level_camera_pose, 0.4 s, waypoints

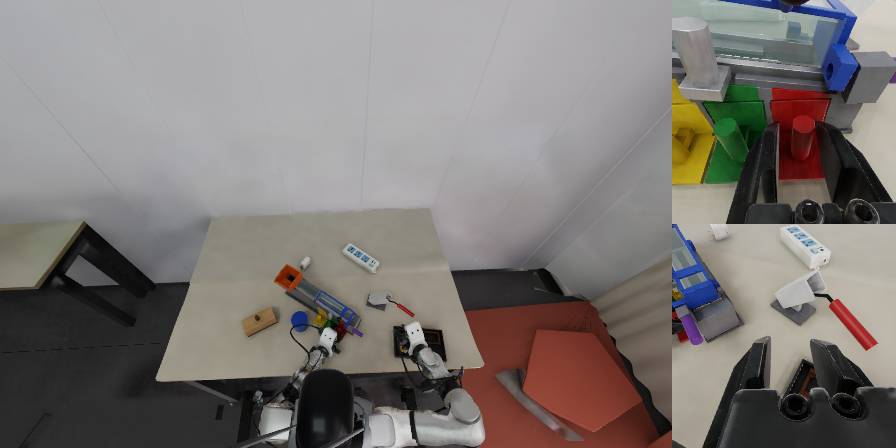R 194 961 328, -36 48 80, 91 1 41, 28. L -15 1062 362, 52 34 78, 83 2 -56, 25. Camera 1093, -2 76 65, 100 3 0
R549740332464548580591501541028 L496766340552534578583502444025

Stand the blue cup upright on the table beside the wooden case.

L495765339552534578583502444026
